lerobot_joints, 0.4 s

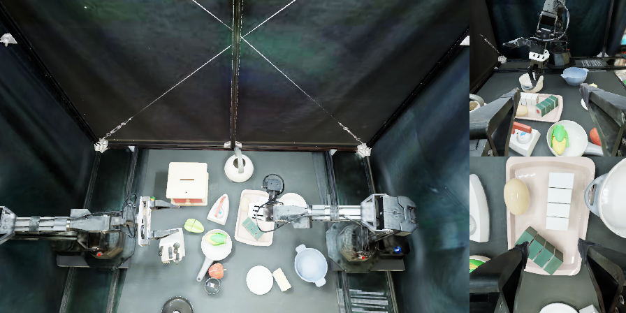R joints -8 0 26 -19 56 97, 101 -121 118, 29 9 -95, -6 -99 -12, 53. L joints 7 -53 74 5 -22 -4, 32 179 277, 8 -100 0, -100 -8 -1, 68. Camera -216 9 1257, 43 -1 -90, 1 -100 2
{"right_j1.pos": -8.2, "right_j2.pos": 0.1, "right_j3.pos": 26.3, "right_j4.pos": -19.0, "right_j5.pos": 56.4, "right_j6.pos": 96.9, "right_grip.pos": 78, "left_j1.pos": 7.2, "left_j2.pos": -52.6, "left_j3.pos": 74.4, "left_j4.pos": 4.9, "left_j5.pos": -22.2, "left_j6.pos": -3.6, "left_grip.pos": 100}

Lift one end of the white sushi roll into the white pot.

{"right_j1.pos": -13.4, "right_j2.pos": 5.7, "right_j3.pos": 21.9, "right_j4.pos": -16.9, "right_j5.pos": 58.4, "right_j6.pos": 93.8, "right_grip.pos": 77, "left_j1.pos": 7.2, "left_j2.pos": -52.6, "left_j3.pos": 74.4, "left_j4.pos": 4.9, "left_j5.pos": -22.2, "left_j6.pos": -3.6, "left_grip.pos": 100}
